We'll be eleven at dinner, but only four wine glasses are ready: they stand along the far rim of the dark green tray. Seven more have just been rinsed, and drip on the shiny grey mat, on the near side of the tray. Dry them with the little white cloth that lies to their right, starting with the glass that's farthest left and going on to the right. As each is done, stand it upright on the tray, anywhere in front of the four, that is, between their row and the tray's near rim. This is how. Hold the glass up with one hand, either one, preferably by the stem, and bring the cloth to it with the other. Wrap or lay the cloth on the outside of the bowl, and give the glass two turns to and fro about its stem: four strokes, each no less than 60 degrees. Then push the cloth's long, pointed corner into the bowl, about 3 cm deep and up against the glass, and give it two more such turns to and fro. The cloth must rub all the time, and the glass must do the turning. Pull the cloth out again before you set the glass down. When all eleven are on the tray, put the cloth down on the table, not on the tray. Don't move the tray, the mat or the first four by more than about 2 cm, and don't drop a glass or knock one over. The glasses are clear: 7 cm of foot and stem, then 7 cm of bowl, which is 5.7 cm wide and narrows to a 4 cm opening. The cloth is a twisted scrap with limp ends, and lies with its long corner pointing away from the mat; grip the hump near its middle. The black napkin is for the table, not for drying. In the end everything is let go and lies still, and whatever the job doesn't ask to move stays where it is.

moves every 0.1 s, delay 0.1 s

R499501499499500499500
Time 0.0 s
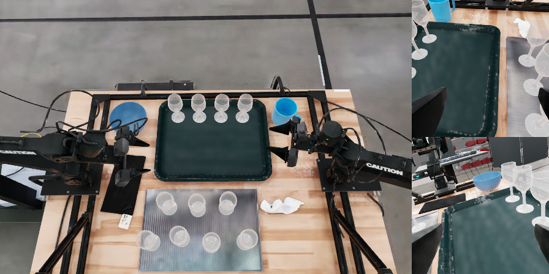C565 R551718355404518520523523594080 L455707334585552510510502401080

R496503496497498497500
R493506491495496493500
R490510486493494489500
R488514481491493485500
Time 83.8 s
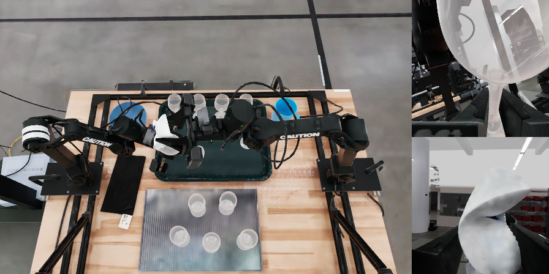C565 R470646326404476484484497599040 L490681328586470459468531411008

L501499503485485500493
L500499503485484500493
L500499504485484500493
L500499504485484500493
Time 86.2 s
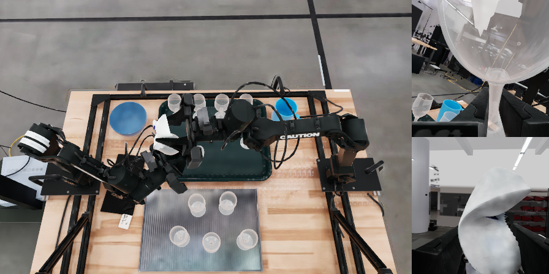C565 R470645326404476484484497599040 L489681332579476557546460420008

R519447500
R529450500
R520473499
R508490499
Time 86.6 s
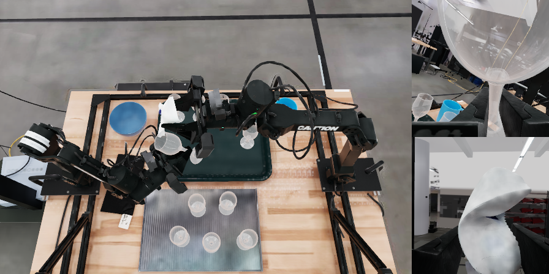C565 R476628326404476484484497599040 L489681332579476557546460421008

hold
R499502500
hold
hold
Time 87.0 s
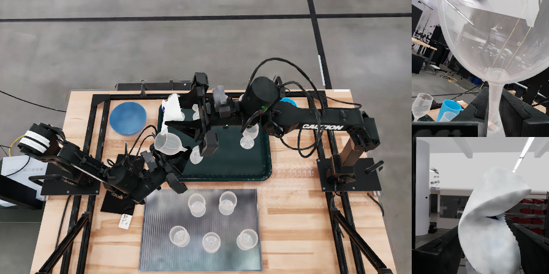C565 R478625326404476484484497599040 L489681332579476557546460421008

hold
L507504502502500502493
L524514507506500508493
L546532517511501516493
L562553531513503523493
L567576545510505529493
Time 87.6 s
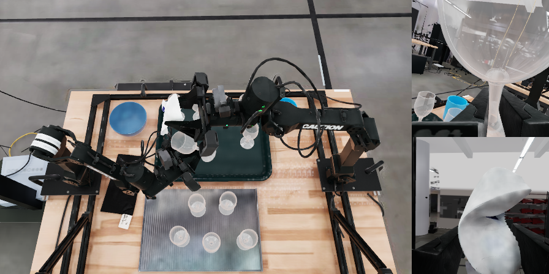C565 R478625326404476484484497599040 L501690337582483554550475417008

L560592558505505532493
L545601565499505531493
L527598563495504528493
L512580552493503522493
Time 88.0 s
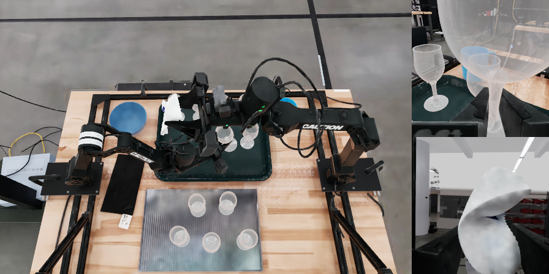C565 R478625326404476484484497599040 L521728361586518548549500413008

L502553532494502514493
L500522512497501505493
L500504502
hold
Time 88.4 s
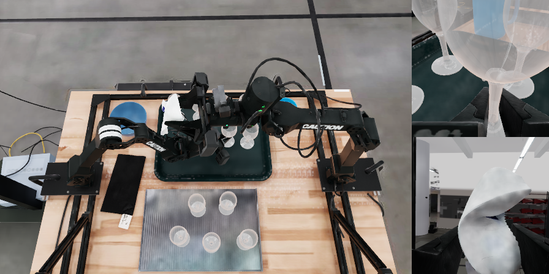C565 R478625326404476484484497599040 L522746372582535544547501412008

hold
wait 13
L500506501
L500511501
L500509500
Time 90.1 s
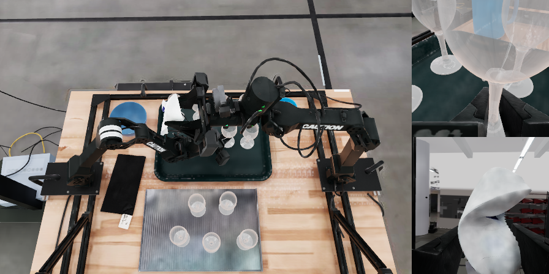C565 R478625326404476484484497599040 L522747372583535544547501412008

L500506500
L501503499
L500503500
L501501500500500500533
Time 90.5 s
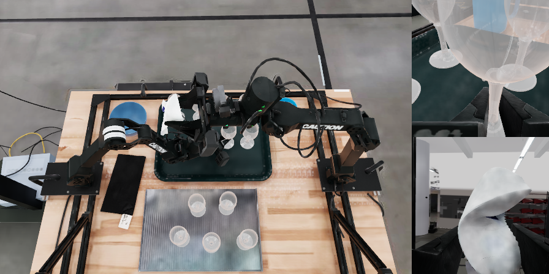C565 R478625326404476484484497599040 L522750372582535545547501412008

L501500500500500500533
L500500500500500500526
L500500500500500500507
hold
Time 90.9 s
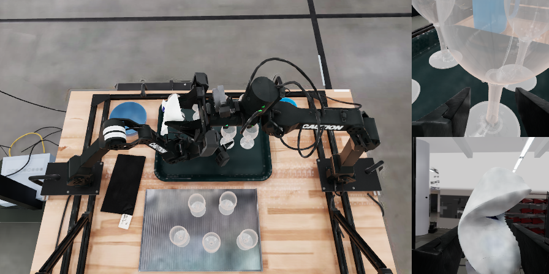C565 R478625326404476484484497599040 L522750372582535545547501412039

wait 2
L495497498
L490494495
L488494494
L492496496
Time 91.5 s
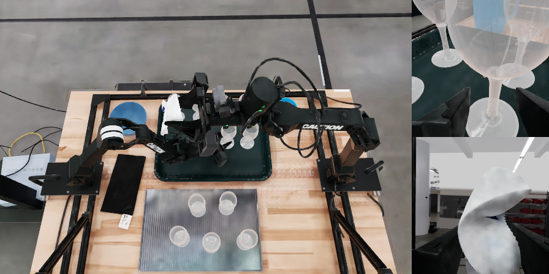C565 R478625326404476484484497599040 L520748371582535544547501412039

L481487490
L467478482
L463472471500507500500
L465471464500513500500
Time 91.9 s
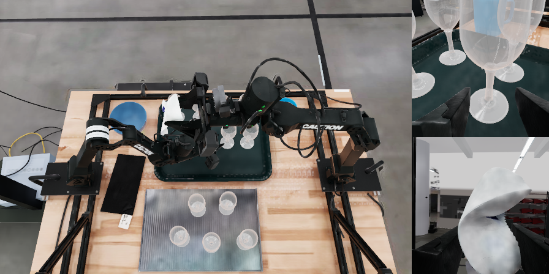C565 R478625326404476484484497599040 L511741365583535544546501411039

L466471462500516501500
L466471461501517501500
L466470461501517500500
L466470461500517500500
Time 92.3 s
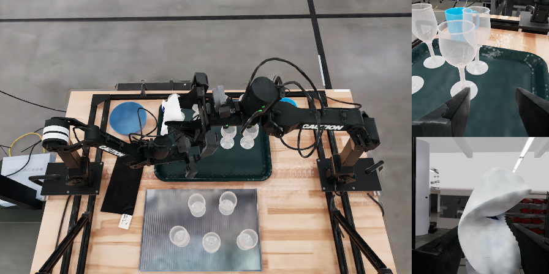C565 R478625326404476484484497599040 L499730352590535528529501404039

L467470460500517501500
L466470461500516501500
L479483476500510500500
L493495492500503500500
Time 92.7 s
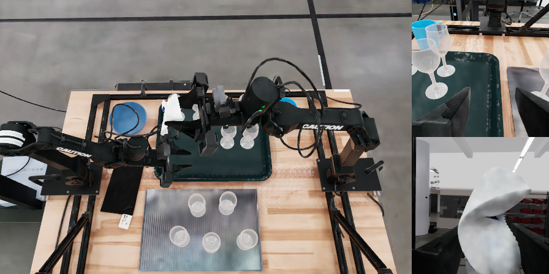C565 R478625326404476484484497599040 L486717335594535505505501400039

hold
hold
hold
hold
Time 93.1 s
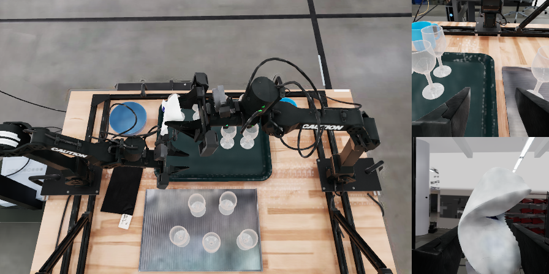C565 R478625326404476484484497599040 L485716334594535504504501400039

L500503492500503500500
L498514473500508502500
L492528448500516503500
L483540428501522505500
L472543421501525505500
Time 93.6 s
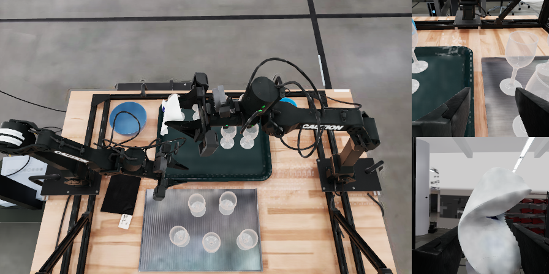C565 R478625326404476484484497599040 L484721324593537494493501400039

L462541423502525505500
L457536435502523504500
L460529450502520504500
L473517471501513502500
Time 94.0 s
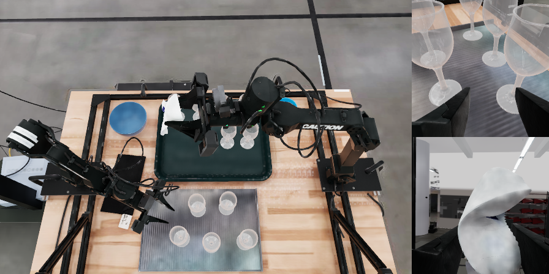C565 R478625326404476484484497599040 L469738291581543461456501410039

L488507489500505501500
L497502498
hold
hold
